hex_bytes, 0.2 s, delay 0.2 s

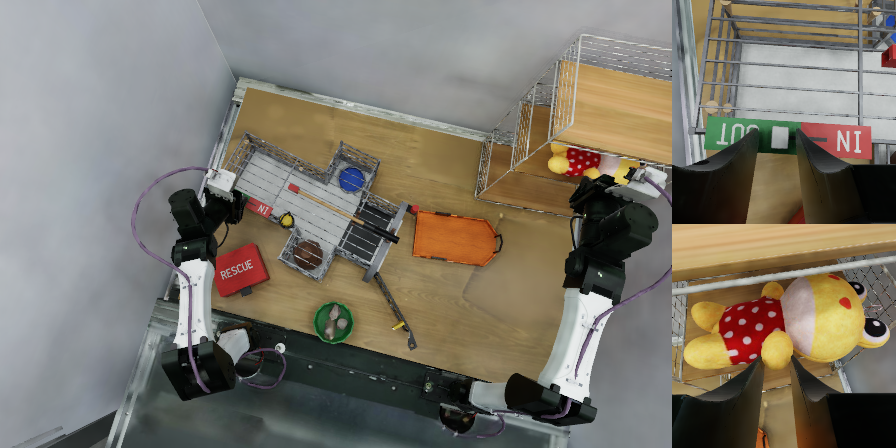R 556 773 246, 39 27 88, 91 -1 -40, 23. L -256 961 266, 35 52 78, 92 -2 -40, 33. Camera 1117, 0 98 19, 100 0 0

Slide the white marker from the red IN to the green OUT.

7F17F0853800800800FFF83881C7B7800800800956
